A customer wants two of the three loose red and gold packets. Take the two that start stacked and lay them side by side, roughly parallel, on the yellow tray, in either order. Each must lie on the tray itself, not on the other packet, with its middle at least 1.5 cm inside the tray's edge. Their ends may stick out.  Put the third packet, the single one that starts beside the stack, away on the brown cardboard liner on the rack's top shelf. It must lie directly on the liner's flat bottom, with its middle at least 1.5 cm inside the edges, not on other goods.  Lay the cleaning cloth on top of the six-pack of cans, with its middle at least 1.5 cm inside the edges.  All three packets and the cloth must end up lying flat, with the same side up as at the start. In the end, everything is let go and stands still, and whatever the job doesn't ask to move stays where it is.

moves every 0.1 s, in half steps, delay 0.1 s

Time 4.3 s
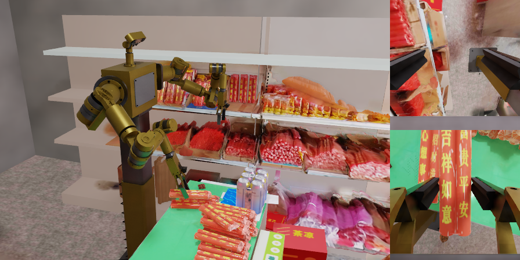C520 R491721631536593498494500400054e442638567 L546689806497600498465498406091e535642851

R506422411499510498490e494356426
R509422397497510497490
R509422397497512497490
R507426397499512496490
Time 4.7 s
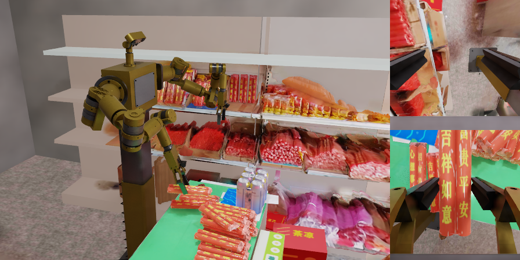C520 R491705614536593496487501401054e438615553 L546689806497600498465498406091e535642851

R507430397499510496490
R502432395499512498490
R499434398499514498490
R501434397499514498490
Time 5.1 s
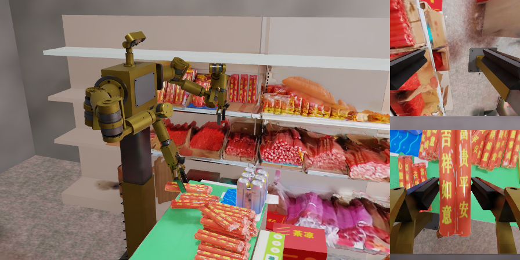C520 R490692594536593493482500402054e423602543 L546689806497600498465498406091e535642851

R502436399499512498490
R503462439501508497490e450476486
R503486478e482486496
R501496496
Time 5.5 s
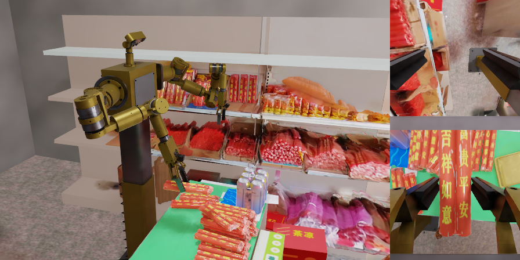C520 R490683579536593491476500403054e411598538 L546689806497600498465498406091e535642851

hold
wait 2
R503504501e503502501
R508516497505502502490e502508499
R516530492511504507490e497516499
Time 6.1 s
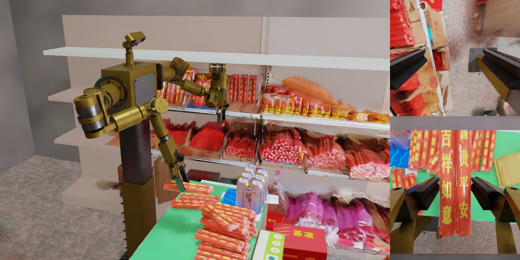C520 R491683579536593492476501403054e410598538 L546689806497600498465498406091e535642851

R520548480516506509490e493522498
R526562465518508508490e486528497
R526576437517512506490e482530496
R525586410517516505490e477530496
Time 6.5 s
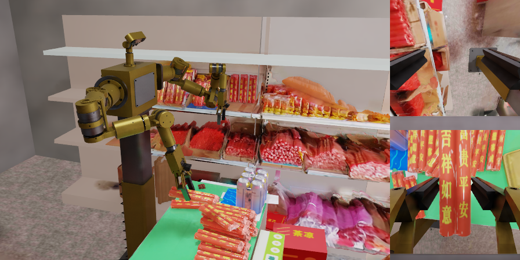C520 R497692574532595501473511404054e409602538 L546689806497600498465498406091e535642851

R515594377510520503490e475528496
R501596344503522501490e475526496
R483594321496522501490e473522497
R463588300490524502490e475516496
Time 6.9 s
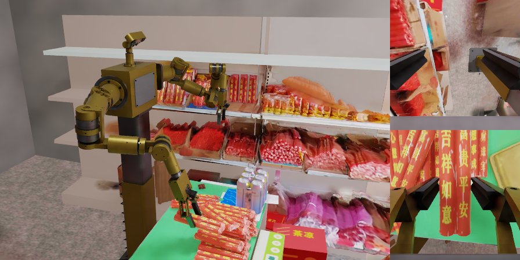C520 R502710548533594503462516409054e404607537 L546689806497600498465498406091e535642851

R447574298484522502490e476512498
R434556309480518503490e478508497
R433540335482514502490e480504499
R441526373484510504490e485502499
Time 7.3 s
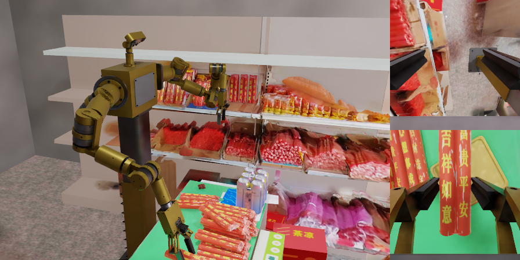C520 R493722508533594487450506413054e400610536 L546689806497600498465498406091e535642851

R458514421491508503490e491502499
R483506470e496500499
R495504493
R502500499
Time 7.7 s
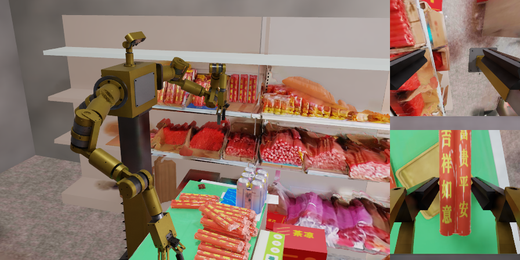C520 R486725494531593480446500416054e399610536 L546689806497600498465498406091e535642851

hold
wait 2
R502510499
R501522497
R502530499
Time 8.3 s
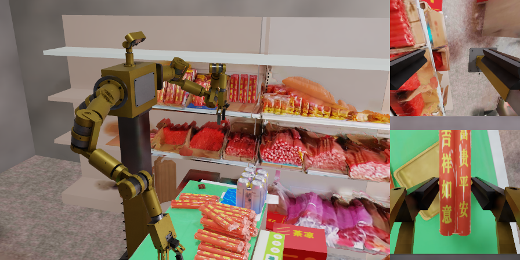C520 R486726493531593480446500416054e399611536 L546689806497600498465498406091e535642851

R502532499
R502532499
R500524500
R501518502
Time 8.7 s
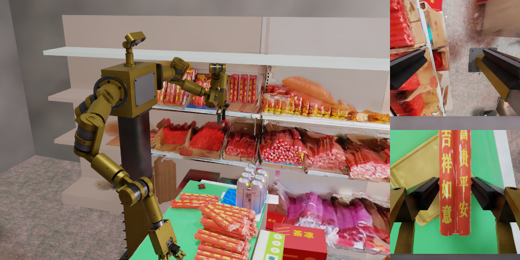C520 R486732493531593480446500416054e401615537 L546689806497600498465498406091e535642851

R500516500
R500512500
R498508501
R501504502500498500515
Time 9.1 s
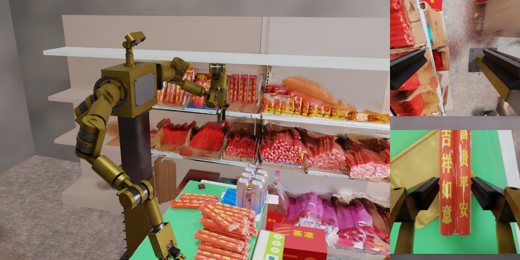C520 R486734493531593480446500416054e402616538 L546689806497600498465498406091e535642851

R500502500500498500515
R500500500500500500512
hold
hold
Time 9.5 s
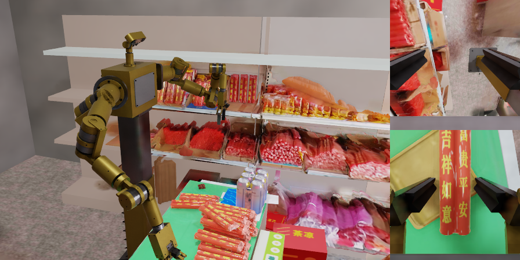C520 R487735493531593480447500415067e402616538 L546689806497600498465498406091e535642851

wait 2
R500472500
R500440500
R504424528499496498460
R505422560499492498460
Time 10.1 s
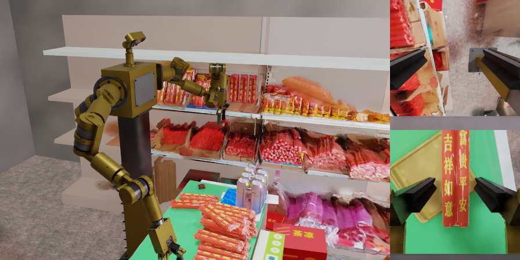C520 R487728495531593481447500415062e400612537 L546689806497600498465498406091e535642851

R502428576498490501468
R505432579497490499488
R508434585499490498500
R504436586499490498500
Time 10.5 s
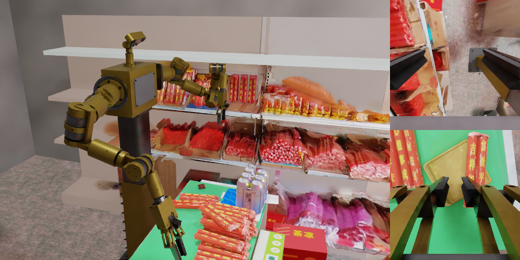C520 R487714511532593483452500412023e394603535 L546689806497600498465498406091e535642851

R508436585497490499500
R508438585497490499500
R511436588499488498500
R507438589499488498500
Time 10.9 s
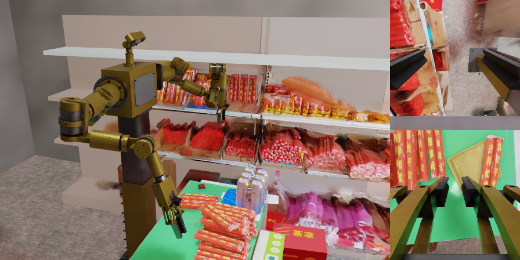C520 R487702530533593485458500409023e391600535 L546689806497600498465498406091e535642851

R511438590499490498500
R510440592499490498500
R512462557501492497500
R508486516
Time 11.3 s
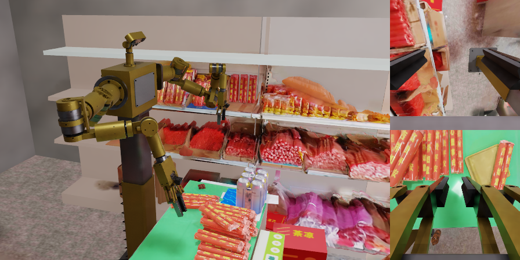C520 R488691547534593486464500407023e393600535 L546689806497600498465498406091e535642851

hold
hold
R501506508e506504500
R504528528499498504500e524518502
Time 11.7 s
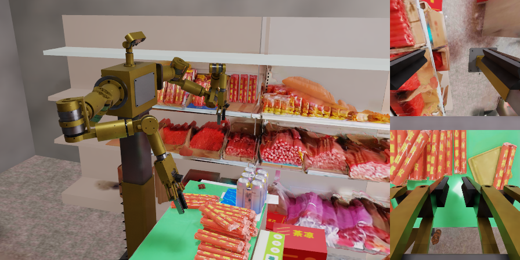C520 R489690548535593487465500406023e394601535 L546689806497600498465498406091e535642851

R505556560501494508500e549536506
R510576597503490509500e568552511
R510590620502486510500e584564520
R509594641502484510500e599574532
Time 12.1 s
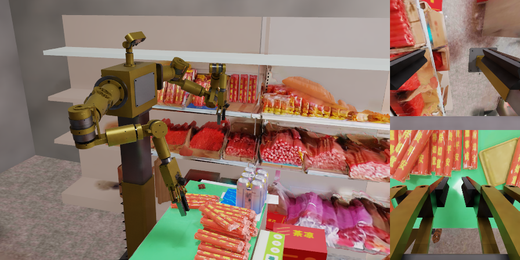C520 R491702560530595488468498405023e404608537 L546689806497600498465498406091e535642851

R510588660501482508500e606578546
R510580673499478504500e607580561
R508566680499476498500e603576573
R507550681502478495500e593570581
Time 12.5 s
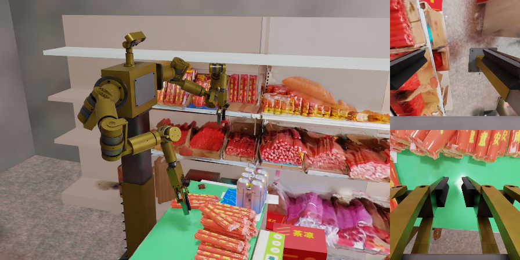C520 R493719590528596490478496402023e425623547 L546689806497600498465498406091e535642851

R504536673504480492500e584562584
R502522657503482490500e571552585
R499510637504484492500e557540575
R497502608505486492500e540528558
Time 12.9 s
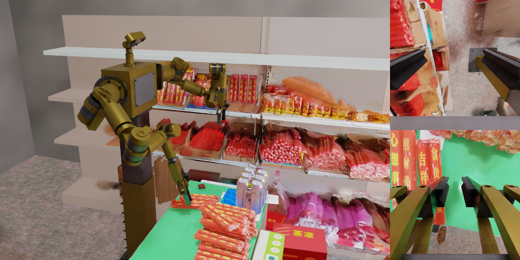C520 R494725622534594494490498401023e440635562 L546689806497600498465498406091e535642851

R497500567504492494500e521516535
R497500527e510508516
R501500508
hold
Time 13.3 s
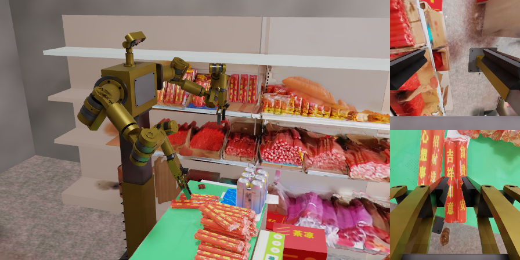C520 R493725633537593498495500400023e445638569 L546689806497600498465498406091e535642851

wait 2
R501512497
R505526496
R505530496
R501520497
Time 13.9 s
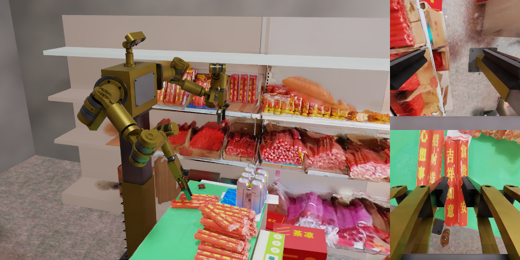C520 R494728634538593498495500400023e444639569 L546689806497600498465498406091e535642851

R499514498e509488501
R500512500e511486500
R506506498
R502504499
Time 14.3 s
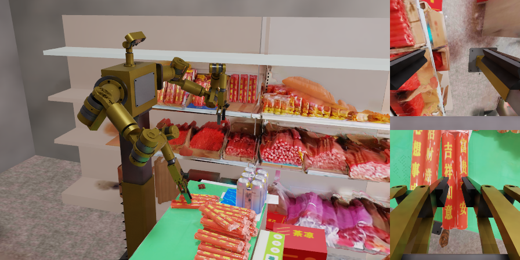C520 R494732633537593498495500400023e444639569 L546689806497600498465498406091e535642851

R502502499
R500502500
R502504499
R503504501
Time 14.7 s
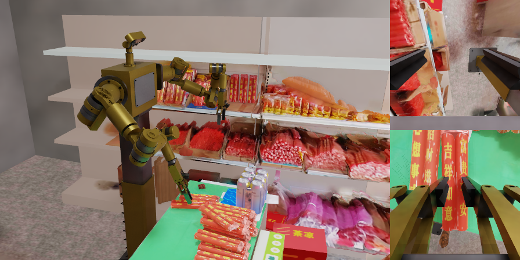C520 R494732633537593498494500400023e444639569 L546689806497600498465498406091e535642851

R500504500
R500502500
R500504500
R502504499
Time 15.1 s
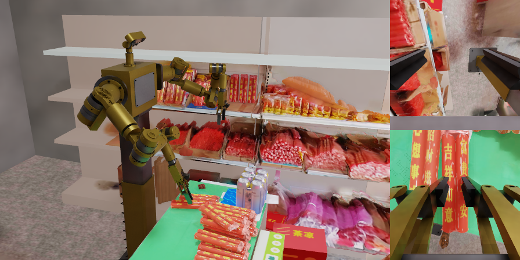C520 R495733633538593498494500400023e444639569 L546689806497600498465498406091e535642851

hold
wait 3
R499502496
R497502492
R495502487
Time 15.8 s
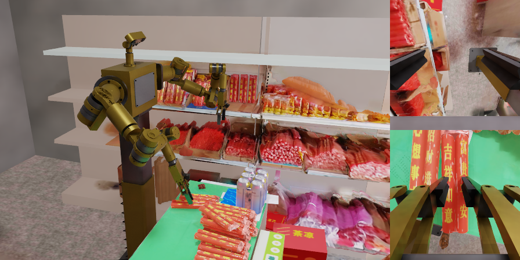C520 R495733633538593498495501400023e444639569 L546689806497600498465498406091e535642851

R494500483
R493502481
R493502481e502480487
R495502485e504478488
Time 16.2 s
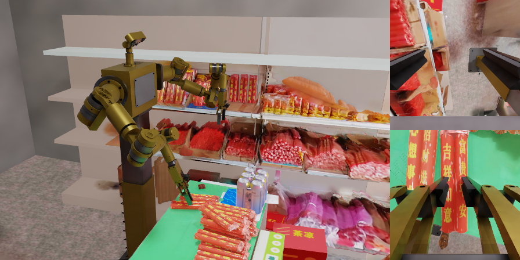C520 R495733631538592499495501400023e443638566 L546689806497600498465498406091e535642851

R496500484
R498500490
R498502494
R499488496
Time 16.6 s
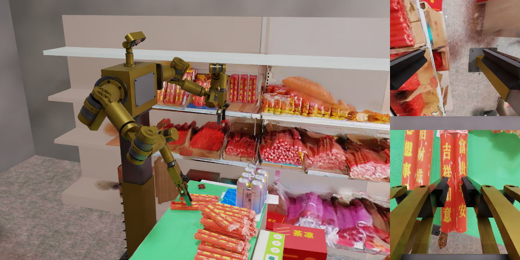C520 R494733629538592499495501400023e443635565 L546689806497600498465498406091e535642851

R499474498
R494460500500500500540
R487454500500500500540e516464496
R494470500500500500533e514472497
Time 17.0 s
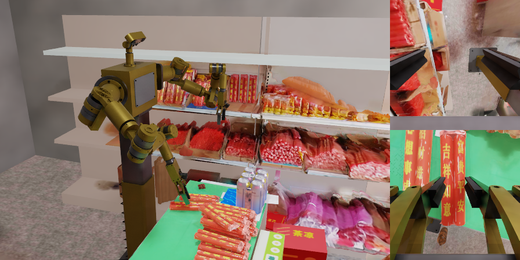C520 R491728628536593498494500400044e444632564 L546689806497600498465498406091e535642851

R504488499499498498513
hold
hold
hold
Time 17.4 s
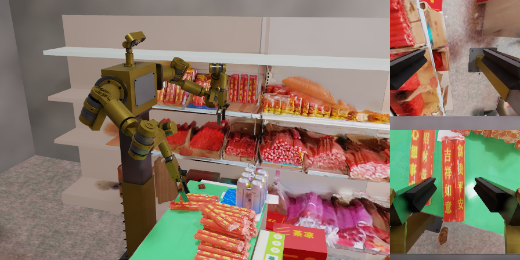C520 R491725628537593498494500400066e445630564 L546689806497600498465498406091e535642851

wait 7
R501512502
R499524504
R498530505
R498530505
R498522505e508496505
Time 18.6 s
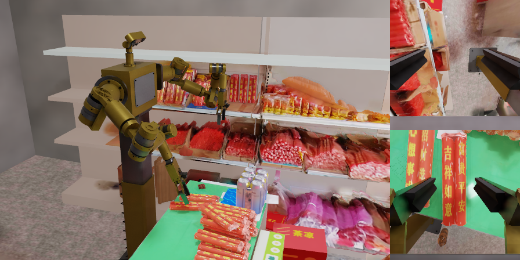C520 R492729629538593498495500400066e445631564 L546689806497600498465498406091e535642851

R497522503e508494505
R502524499
R498528501
R498524501
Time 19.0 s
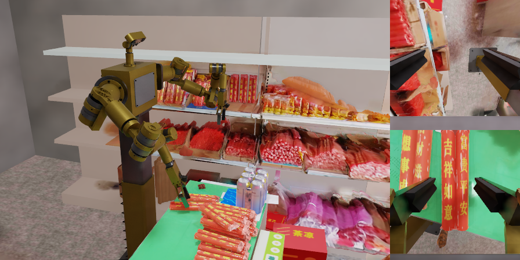C520 R492734629538593498495500400066e445632565 L546689806497600498465498406091e535642851

R498520501
R498518501
R498512501e508494504
R498508501e510488503
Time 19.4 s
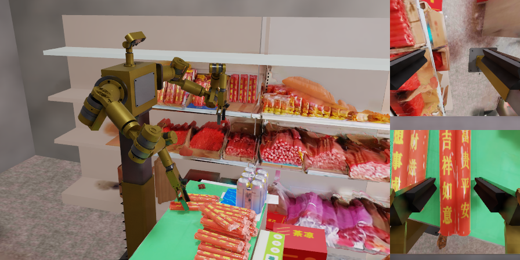C520 R491739629537593498495500400066e445634566 L546689806497600498465498406091e535642851

R502502499500498500475
R502500499500498500475
R501500497500500500484
R500500500500500500489
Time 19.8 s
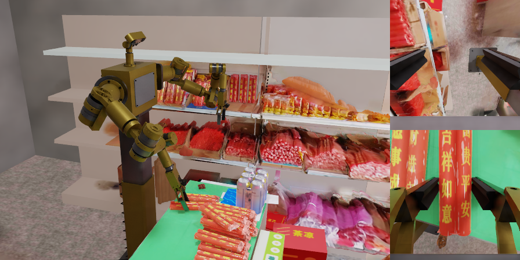C520 R491739630537593499496501400054e446632566 L546689806497600498465498406091e535642851

R500500500500500500489
R500500500500500500489
R500470500
R501440502
R507410489499502498490
R508396476499506498490
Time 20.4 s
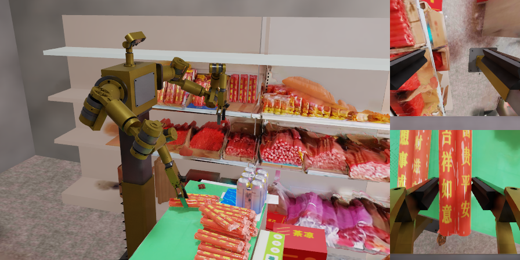C520 R490732629536593498495500400054e446628565 L546689806497600498465498406091e535642851

R513396455501508497490
R514402439501508497490e476414451
R514410421499510496490e463412445
R516412415499510496490
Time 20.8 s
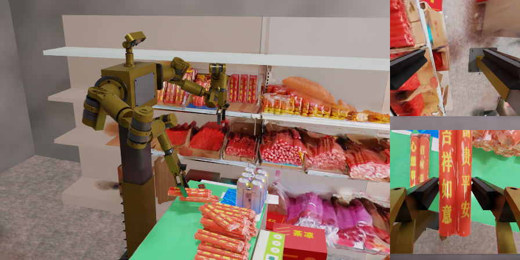C520 R491712619536593497490500400054e444614557 L546689806497600498465498406091e535642851

R514418410499512498490
R513422408499514498490
R512428406499514498490
R512430404501512497490
